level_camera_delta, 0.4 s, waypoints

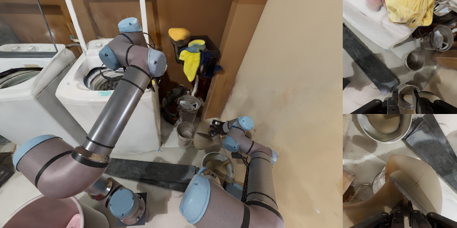R 291 774 538, -32 86 41, -80 -1 -60, 9. L -84 420 586, 21 97 14, 73 -25 64, 27. Camera 1420, 1 73 68, 100 -1 0

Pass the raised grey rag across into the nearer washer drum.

R430370509539499528491 L668552494482505509501
